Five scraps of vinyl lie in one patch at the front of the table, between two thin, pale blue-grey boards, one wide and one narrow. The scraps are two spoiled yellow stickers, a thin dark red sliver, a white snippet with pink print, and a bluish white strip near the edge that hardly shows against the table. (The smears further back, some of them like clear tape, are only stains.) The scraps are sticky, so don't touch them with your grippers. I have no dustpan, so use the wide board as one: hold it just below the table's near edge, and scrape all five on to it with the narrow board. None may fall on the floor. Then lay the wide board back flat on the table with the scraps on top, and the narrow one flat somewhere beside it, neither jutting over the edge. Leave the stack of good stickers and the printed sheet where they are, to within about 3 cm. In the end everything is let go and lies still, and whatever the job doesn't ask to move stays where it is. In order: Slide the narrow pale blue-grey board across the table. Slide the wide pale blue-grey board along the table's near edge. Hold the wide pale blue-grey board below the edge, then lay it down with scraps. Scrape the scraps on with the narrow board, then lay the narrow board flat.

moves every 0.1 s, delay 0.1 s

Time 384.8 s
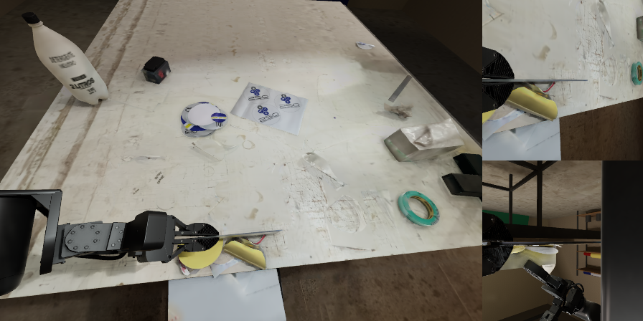C560 R530631211422500563499400499003e596548154 L491615261577564509509503400003e377528226

L500502483
L499502488
L499502489
L499502487
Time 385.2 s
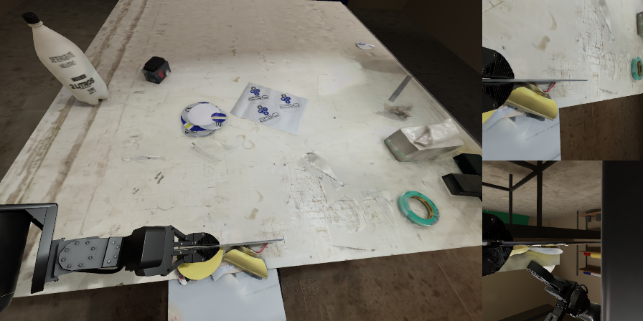C560 R530631211422500563499400499003e596548154 L492615256577564509509502400003e376528223

L499502489
L499502488
L500502486
L500502488
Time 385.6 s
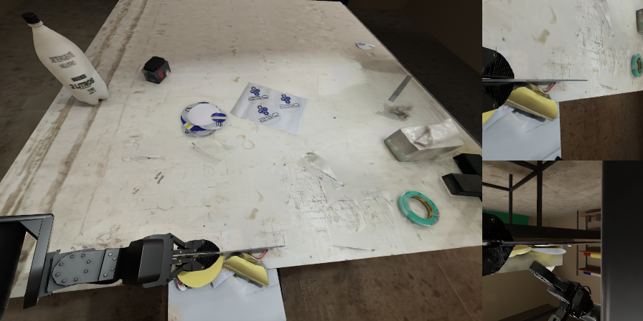C560 R530631211422500563499400499003e596548154 L492615252577564509509503400003e376528221

L499502488
L499502487
L499502489
L499502489
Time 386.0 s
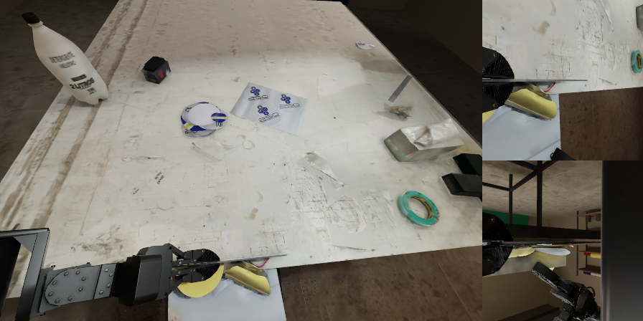C560 R530631211422500563499400499003e596548154 L493615248577564509509502400003e375528218

L499502486
L499502489
L499502489
L499502487
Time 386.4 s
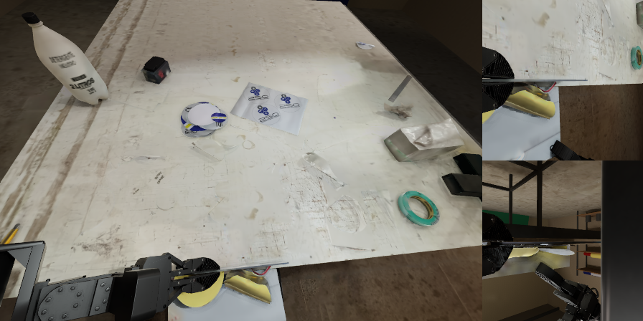C560 R530631211422500563499400499003e596548154 L493615244577564509509502400003e375529216

L499502489
L499504490
L499505490
L499506487
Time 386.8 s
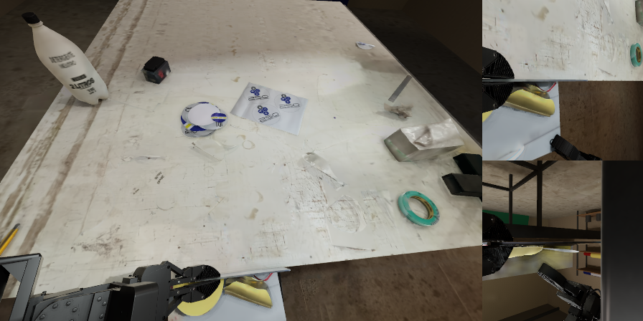C560 R530631211422500563499400499003e596548154 L493616240577564509509502400003e375529215

L499504488
L499498494
L499494501
L499486509
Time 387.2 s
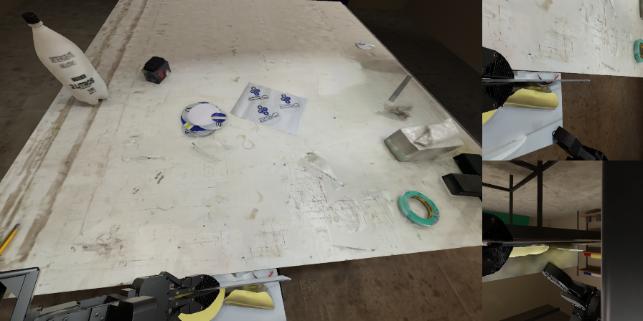C560 R530631211423500563499400500003e596548154 L493617236576565508509501400003e375529212

L500478514
L492470520
L484465523
L474466525
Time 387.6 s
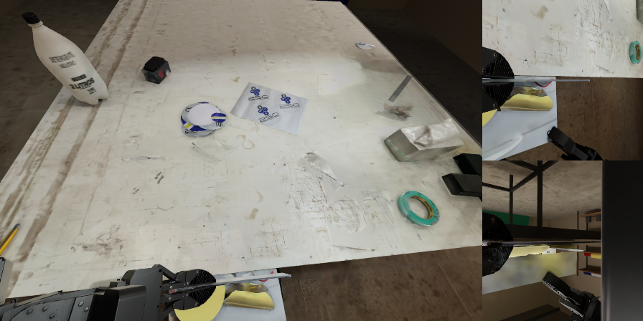C560 R530631211423500563499400500003e596548154 L490609239576565506509499400003e374526204

L470468523
L481481516
L494491510
L501496503
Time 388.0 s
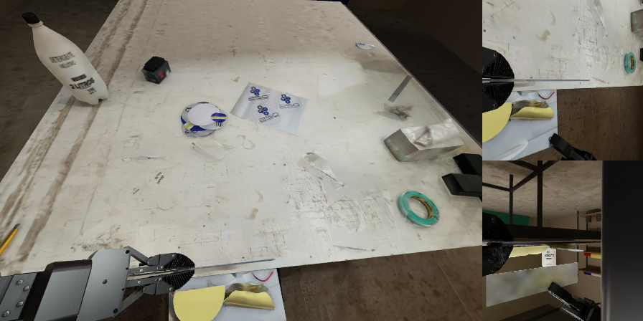C560 R530631211423500563499400500003e596548154 L481600246576565508510500400003e376522188

L501496502
L501496502
L501496502
L501498502
hold
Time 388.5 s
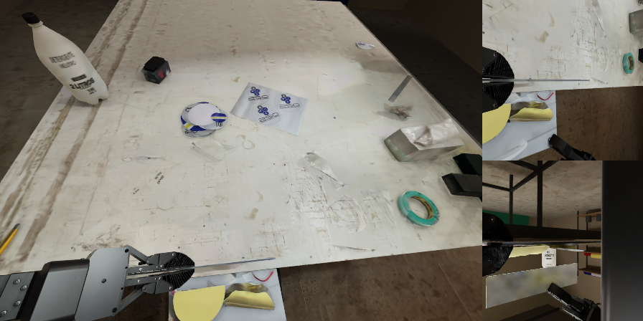C560 R530631211423500563499400500003e596548154 L481599246576564508510501400003e376522187

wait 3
R499498499 L496501504501500500498
R500497498 L492502509503500500498
R500497498 L488503511505500501498
R500498498 L491503508503500501498
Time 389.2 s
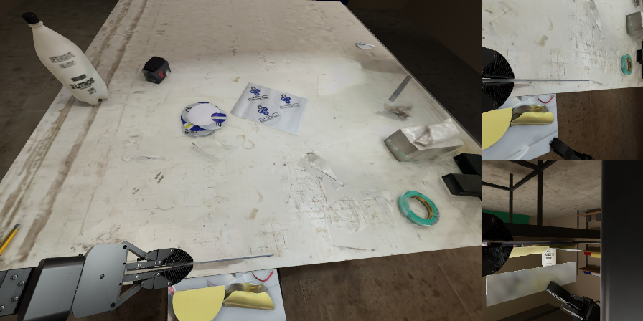C560 R529631211423500563499400499003e596548154 L480599248576564510509504401003e376522187

R501498497 L492503507502500500498
R501497497 L491503509503500500498
R501496496 L488504511504500501498
R502497496 L488504511505499501498
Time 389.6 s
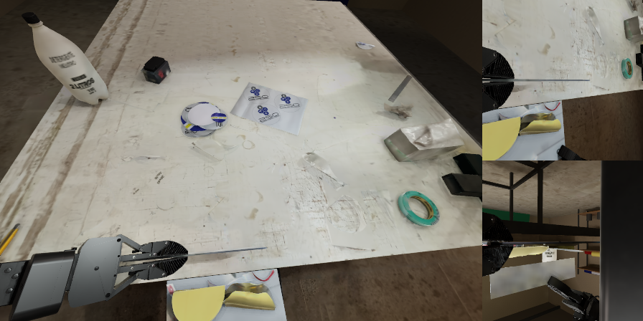C560 R529629212423499564500400498003e596547153 L477600252576563512509509401003e377522186

R501498493 L488504511505499501498
R501500493 L492503506
R501499494 L492503506502500501498
R502498496 L491503508503500501498
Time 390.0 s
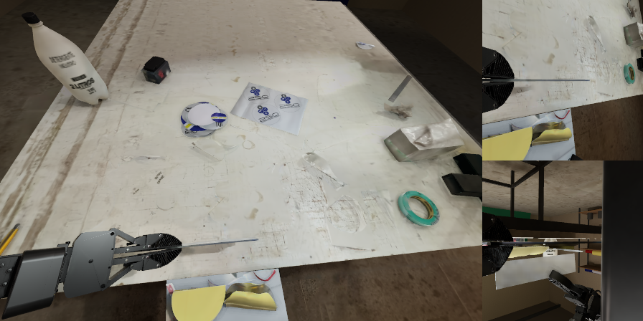C560 R530627212423499564500400498003e597546153 L473601255576563516509515402003e377522185

R502498496 L488504511504500501498
R501498496 L488504511504500500498
R501497495 L488504511504499501498
R501499495 L492503507503499501498
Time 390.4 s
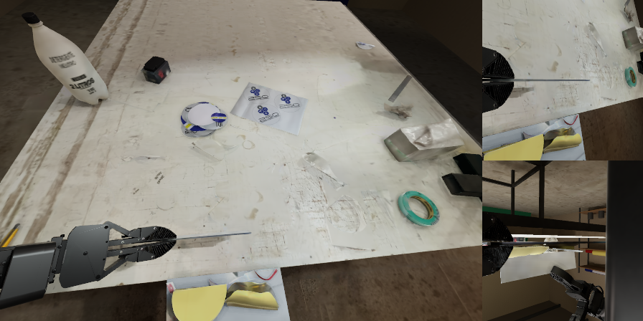C560 R530625212423499564500400498003e597544153 L469602259576563520509520402003e377522185

R502500498 L492502507503500500498
R502500501499500499498 L490503509504500500498
R503499503 L488505511504499501498
R503499502498501499498 L489504510504500501498
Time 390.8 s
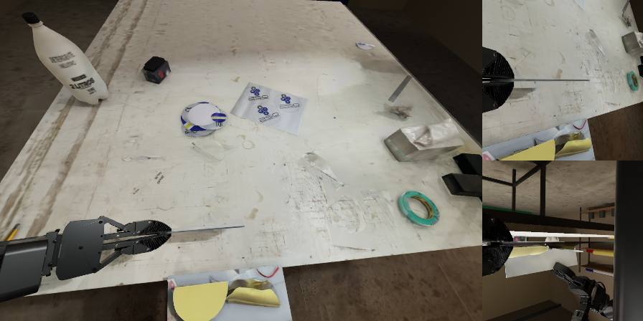C560 R531624214424499564500400497003e598543153 L466602263575562523509525404003e377522185

R503499503 L489504510504500501498
L493503507
R502501502499500499498 L492504506503500500498
R503501506499501499498 L490504507505500500498
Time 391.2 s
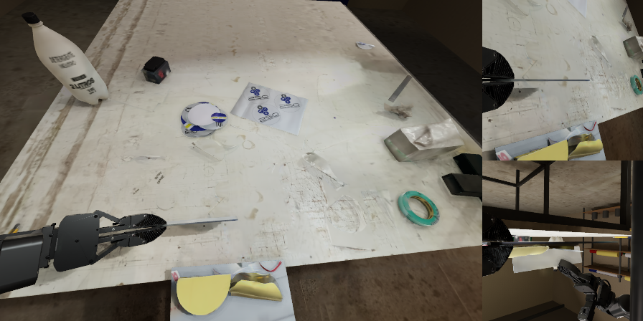C560 R532623217425499566499400498003e599542153 L462603267575561526509530405003e377522186

R504500509499502499498 L487506508505499501498
R504500509 L488505508505500501498
R503501506499501499498 L490504506504500501498
R503501506499501499498 L490504504504500501498
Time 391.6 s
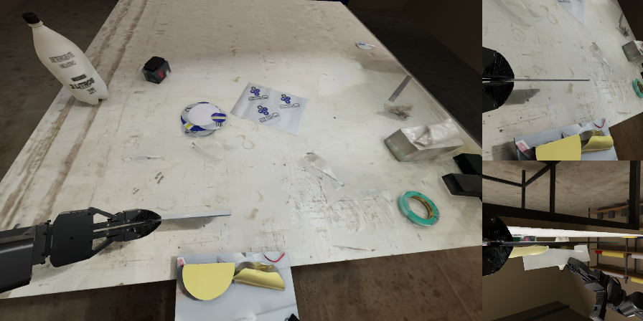C560 R534622222427499568499400498003e599542153 L458605270575559531508537408003e377523186

R503501508498502499498 L489504503505500501498
R503500510 L487506503506499501498
R503500509499501499498 L486506503506499500498
R503501506 L489505501504499500498
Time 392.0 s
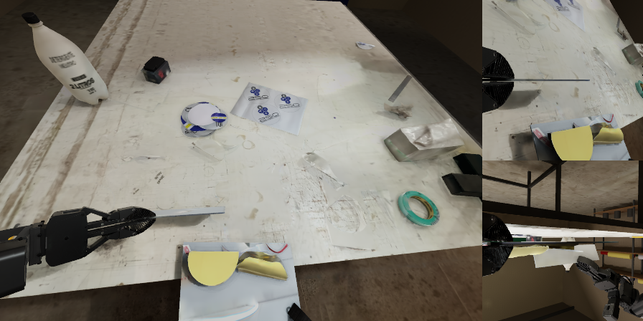C560 R535621227429500571499400498003e599542153 L454606271574557535508545411003e377523186

R503501507499501499498 L489505502504499501498
R503501509499502499498 L489505502505500501498
R504500510499502499498 L487506502506500501498
R504500510499502499498e505499503 L487506502506500501498e502505496
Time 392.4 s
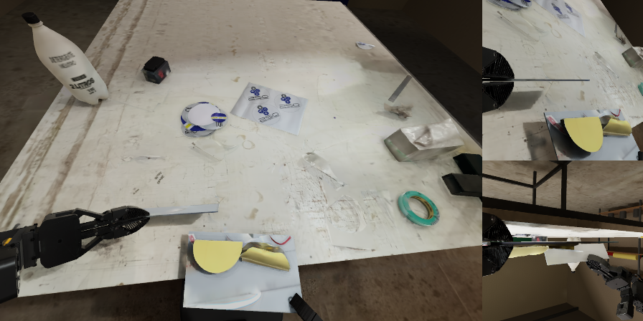C560 R536620231432500573498400498003e599542153 L450607273574555540508552415003e377523185

R502501507 L491505501504500501498e502505496
R501501506499500499498 L490504502504499500498
R502501508499501499498 L489504502505499500498
R503500511499501499498 L487506502506499501498
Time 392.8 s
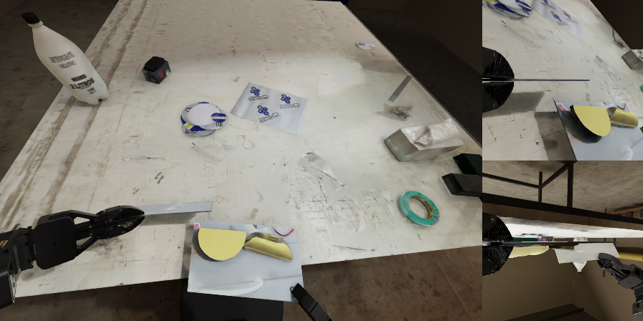C560 R538619236434500575497400498003e600543154 L446608273573552544508558419003e377525185

R503501511499501499498 L488506502506500501498
R502501507 L491505501504500501498
R502502507499501498498 L490505501504500501498
R503502509 L488505502506500501498
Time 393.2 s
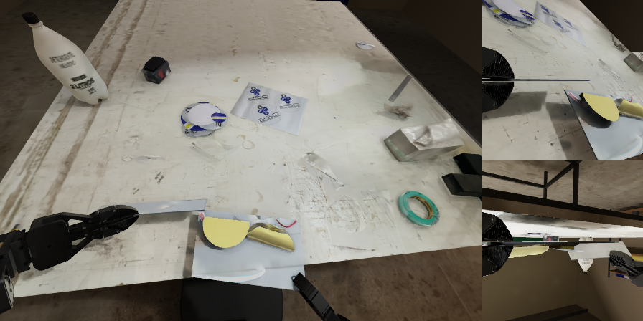C560 R539619241436501577497400498003e600544154 L442610274573549548507564424003e377525186

R503501511499501499498 L485506503507500501498
R502502509 L487506502506500501498
R501503508499500498498 L487506502506500501498
R501503509 L487506502506500501498
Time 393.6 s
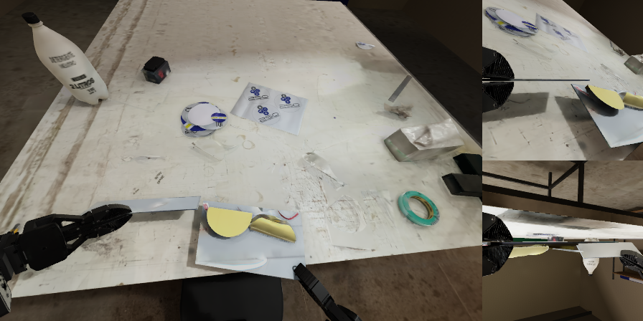C560 R540618246438502578496400499003e601545155 L437611276572545553506572431003e377526187

R501503509 L486507502506500501498
R500503507499499498498 L488506501505500501498
R500504507499499497498 L490507501505500501498
R500504507 L493507501505500500498
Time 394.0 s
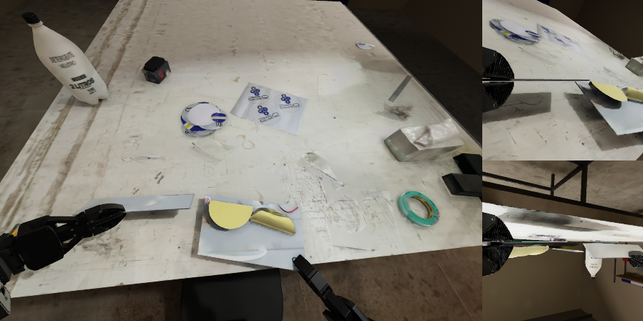C560 R541618251438503579494400499003e601546156 L432613277572540557506578437003e376527190

R501504508 L494507500504500500498
R500504506499499498498 L494507499503500501498
R500504503 L496505499
R500504502 L498505499
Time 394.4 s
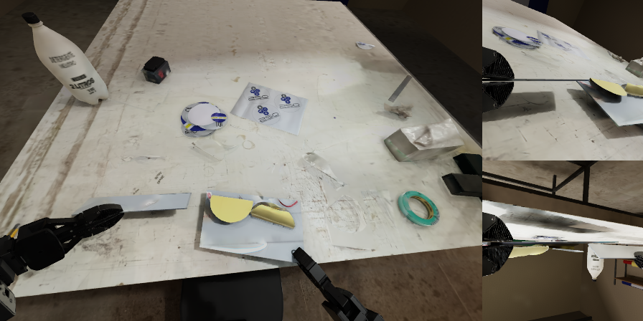C560 R541619255439504579492400499003e601548157 L430615277572537559505581442003e376527193

R500505503 L499505500501500500498
R500505503498499498498 L499506500502500500498
R500505502498499498498 L499506499
R500504502 L499506498501500501498
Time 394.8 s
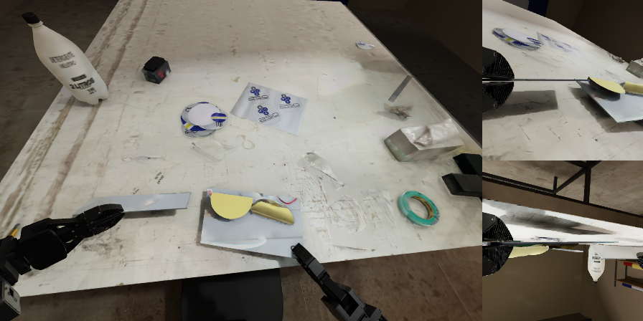C560 R541619257439505579491400500003e602549158 L430616278572536560506583444003e375527196

R500504502 L499505499
R501505501 L500504499
R500505499499499498498 L499504499501500500498
R500506499499499498498 L499505499502500500498
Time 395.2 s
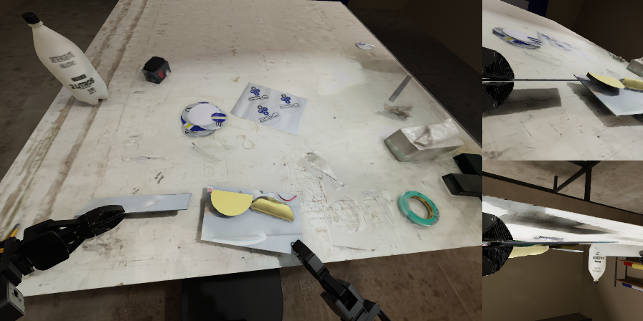C560 R541619259439505579491400499003e602549158 L430617277572535560506583445003e375527197

R500506500 L499506499
R500506500499499498498 L500506499501500501498
R500507500498499498498 L499506499
R500506499 L500505498501500501498
